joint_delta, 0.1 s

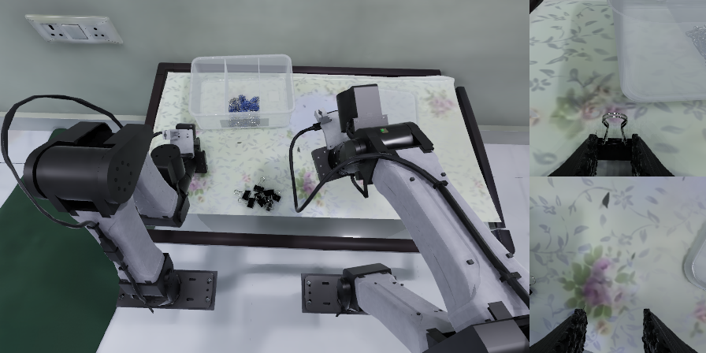R joints 10 71 50 -49 -3 -9, 264 -143 115, 33 11 -94, 33 -94 0, 37. L joints -2 113 14 75 -2 0, 365 188 17, 91 -2 -42, -2 -100 0, 23. Camera 6 -13 662, 38 1 -93, 3 -100 0

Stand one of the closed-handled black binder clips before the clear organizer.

R500500500500500500499 L500501500501498499494
